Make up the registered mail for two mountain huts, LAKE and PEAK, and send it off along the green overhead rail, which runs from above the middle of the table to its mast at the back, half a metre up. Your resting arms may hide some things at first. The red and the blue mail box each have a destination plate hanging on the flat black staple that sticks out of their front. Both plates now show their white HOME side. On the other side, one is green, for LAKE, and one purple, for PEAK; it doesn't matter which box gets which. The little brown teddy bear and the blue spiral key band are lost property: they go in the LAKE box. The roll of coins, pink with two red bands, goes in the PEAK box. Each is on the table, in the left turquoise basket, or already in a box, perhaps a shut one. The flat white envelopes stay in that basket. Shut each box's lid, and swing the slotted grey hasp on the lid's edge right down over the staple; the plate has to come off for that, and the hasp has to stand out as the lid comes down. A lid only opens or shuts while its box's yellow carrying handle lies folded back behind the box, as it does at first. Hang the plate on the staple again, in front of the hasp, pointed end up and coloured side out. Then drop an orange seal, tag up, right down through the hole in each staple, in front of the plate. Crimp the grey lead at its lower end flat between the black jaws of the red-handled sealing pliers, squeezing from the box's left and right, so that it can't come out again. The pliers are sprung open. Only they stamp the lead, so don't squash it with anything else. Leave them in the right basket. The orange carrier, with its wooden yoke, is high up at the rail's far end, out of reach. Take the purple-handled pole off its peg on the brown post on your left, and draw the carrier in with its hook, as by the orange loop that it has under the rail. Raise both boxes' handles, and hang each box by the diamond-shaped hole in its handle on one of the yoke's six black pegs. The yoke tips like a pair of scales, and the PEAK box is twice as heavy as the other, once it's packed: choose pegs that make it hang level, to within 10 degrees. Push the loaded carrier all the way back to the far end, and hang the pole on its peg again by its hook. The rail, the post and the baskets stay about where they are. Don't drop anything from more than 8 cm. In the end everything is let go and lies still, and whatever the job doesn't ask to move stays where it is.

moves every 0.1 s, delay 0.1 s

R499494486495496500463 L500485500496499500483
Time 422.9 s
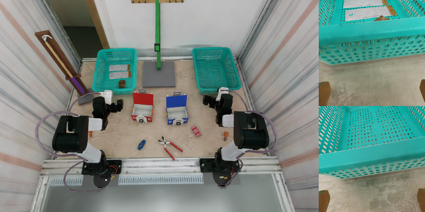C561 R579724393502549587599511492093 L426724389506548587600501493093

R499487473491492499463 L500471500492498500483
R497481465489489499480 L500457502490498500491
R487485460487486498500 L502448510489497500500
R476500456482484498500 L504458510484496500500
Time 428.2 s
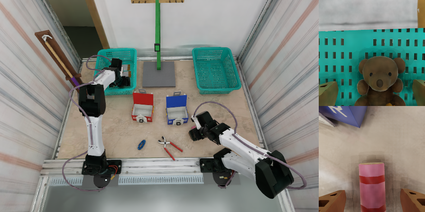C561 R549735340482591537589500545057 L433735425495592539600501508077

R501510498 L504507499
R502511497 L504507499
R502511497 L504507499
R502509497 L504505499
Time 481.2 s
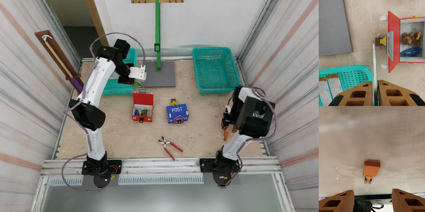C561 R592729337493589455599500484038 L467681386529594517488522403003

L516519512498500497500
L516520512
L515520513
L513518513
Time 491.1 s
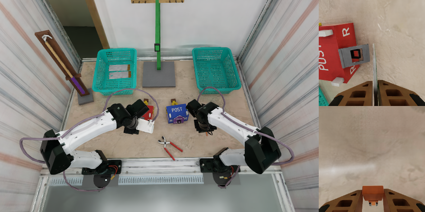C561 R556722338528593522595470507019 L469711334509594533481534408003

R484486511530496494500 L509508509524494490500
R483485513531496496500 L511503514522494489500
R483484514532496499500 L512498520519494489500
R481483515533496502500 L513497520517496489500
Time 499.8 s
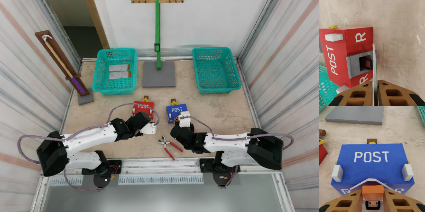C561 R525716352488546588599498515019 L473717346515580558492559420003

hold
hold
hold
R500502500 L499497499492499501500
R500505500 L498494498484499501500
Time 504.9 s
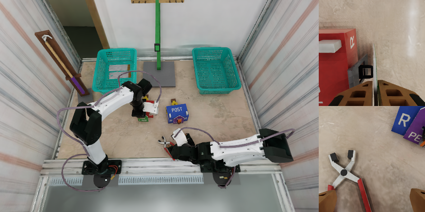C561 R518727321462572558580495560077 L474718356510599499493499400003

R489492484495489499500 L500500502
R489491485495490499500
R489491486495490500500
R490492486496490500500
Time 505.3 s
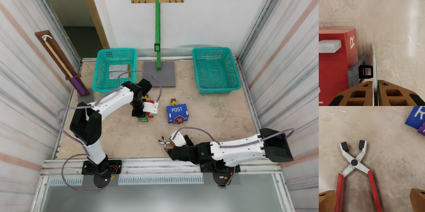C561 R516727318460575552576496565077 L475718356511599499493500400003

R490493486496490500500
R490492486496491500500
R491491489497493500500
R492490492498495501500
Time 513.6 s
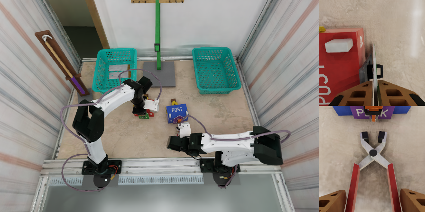C561 R527728327493584554599499515056 L475719361511599501493501400003

R505521496508501500500 L501501505
R505519498507502501500 L500501505
R505516498506502502500 L500501505
R505515498505502502500 L500501506
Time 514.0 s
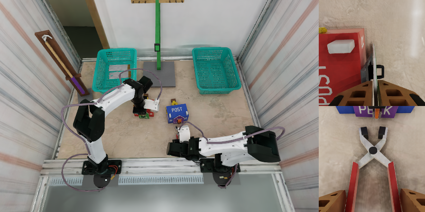C561 R527733326493580560599497516056 L475719361510599500493501400003

R505512497503502501500 L500501506
R506512498 L500501507
R507514497 L500501508
R508515497 L500501509
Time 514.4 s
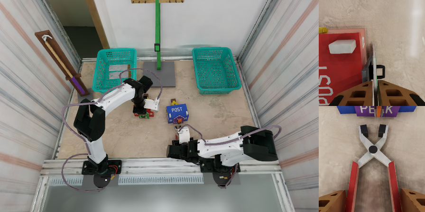C561 R526735326492578562599499515056 L475719362510599500494500400003

R509513497 L500500508
R509510497 L500500506
R509509497500501499495 L500500505
R509509496500501498495 L500501505
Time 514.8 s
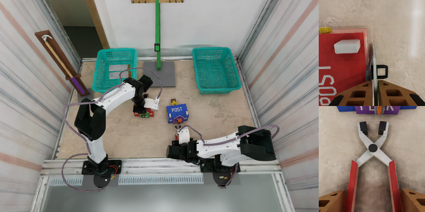C561 R526736326491577563599499514053 L475719363510599500494500400003

R510509496 L500501505
R509507497 L500501504
R506504498 L500501503
R505503499 L500500502
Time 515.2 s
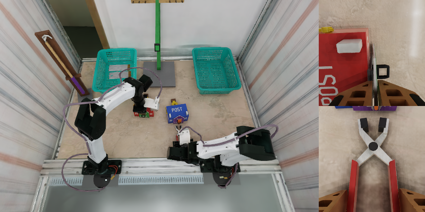C561 R527737326492577563599500514052 L475719363511599499493500400003

R504503499 L500500502
R504503499 L500500502
R504503499 L500500502
R504503499 L501500502
R504502499 L501500502
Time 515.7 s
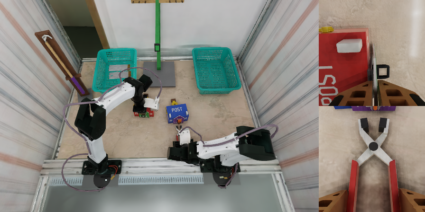C561 R527737326492577563599500513052 L475719363511599499493500400003

R504502499
R503502499
R502501498
R502501498
R502501499
R502501499
R502501499
R502501499
R502501499
R502495499 L499500501500499500500
R502490499 L499500502500497500500
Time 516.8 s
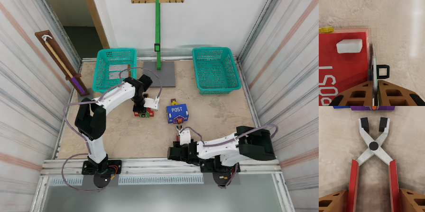C561 R528737326492577564599499513052 L475719363511599499493500400003

R501484499498499499500 L499500502
R498478500497498501500
R492473502495497504500 L500500501500498500524
R486468504495496507500 L500500501500498500524
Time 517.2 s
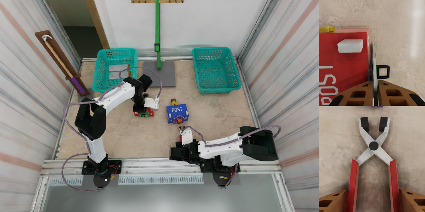C561 R532735325497580560599493515052 L475719364511599500494501400018

R483472505497497507500 L499500500500499500515
R484479504499497507500
R484485504500497506500 L494487496499499500513
R484486505501498507500 L489474494499500500513
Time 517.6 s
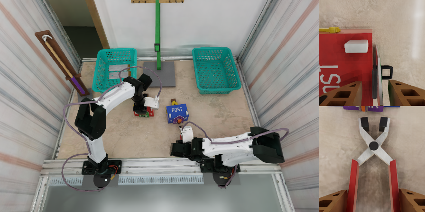C561 R532732325496582557598493517052 L476718365512599501495502400031

R482485505502499509500 L485463491499500501507
R481484505502499509500 L472469486
R482485505502500509500 L460478480
R485489505502500507500 L450486477498503501500
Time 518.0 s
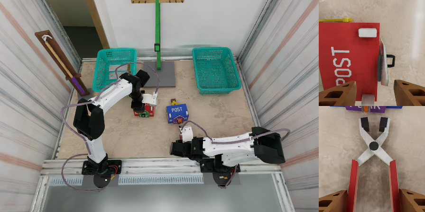C561 R530730325493582557598496518052 L471711367512599503499503400037

R491495503501500505500 L460493477497504501500
R495498502 L462497476496501502500
R496499501 L462498477495497502500
R497499500 L463498477495495502500
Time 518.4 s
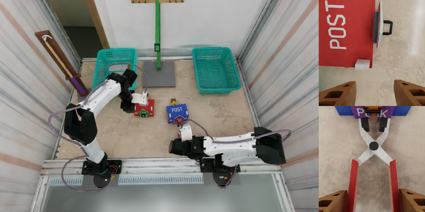C561 R528729326491582557598498518052 L458711364511599502503502400037

L467496479494490503500
L473497478493486504500
L474498477491481505500
L471499476490477507500
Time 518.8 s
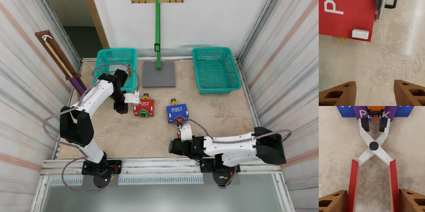C561 R528728326490581557598499518052 L449711364509600500517499401037

L471498476490475507500
L471498476489474507500
L471498475489474507500
L471498475488474508500
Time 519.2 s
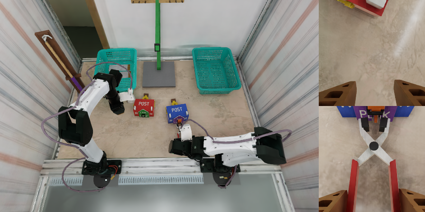C561 R528728326490581557598499518052 L441711362506600496542494410037

L472498476488474508500
L472499476488474507500
L472499478488474507500
L473499478487474507500
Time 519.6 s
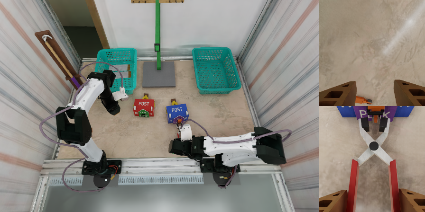C561 R528728326490581557598499518052 L432711360503599490568491427037

L474500479486475507500
L475499480486475507500
L475498480486475507500
L475497480486475507500
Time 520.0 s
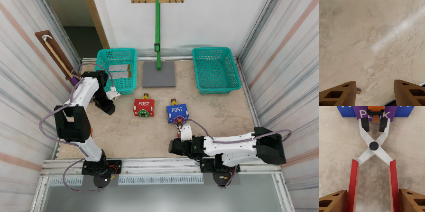C561 R528728326490581557598499518052 L425712359503598482585489449037

L476498479486474506500
L477499479486475506500
L479501477485475506500
L480502477485475506500
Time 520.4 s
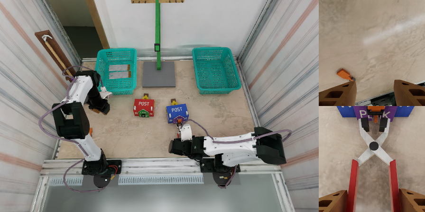C561 R528728326490581557598499518052 L417713357504597475596489475037

L481504477485475506500
L482505476485475505500
L484507475484475505500
L485509474484475505500
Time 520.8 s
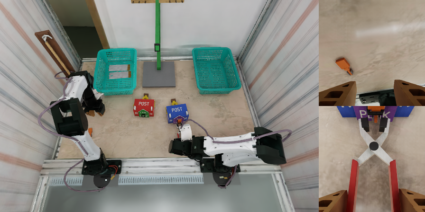C561 R528728326490581557598499518052 L410717355508595470600493503037

L483514471483476504500
L481517469483476504500
L487514471485483502500
L488514474488490501500
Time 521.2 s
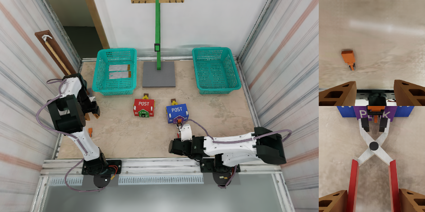C561 R528728326490581557598499518052 L404721351514592463596497527037

L489513478491496501500
L488514478492499501500
L489514479493500500500
L492512480493501500500
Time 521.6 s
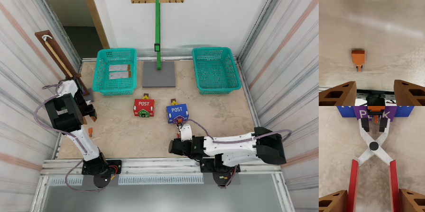C561 R528728326490581557598499518052 L399725349515591462594499533037

L494509482494502500500
L495508482494503499500
L496508482494504499500
L496508481493504498500
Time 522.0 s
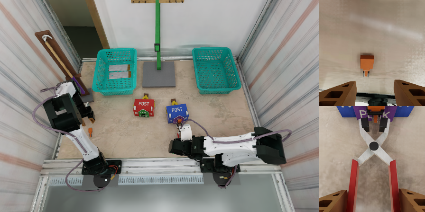C561 R528728326490581557598499518052 L397727348514591462594499534037

L496508481493503498500
L498506482493503498500
L501503483494504498500
L503502484494504498500
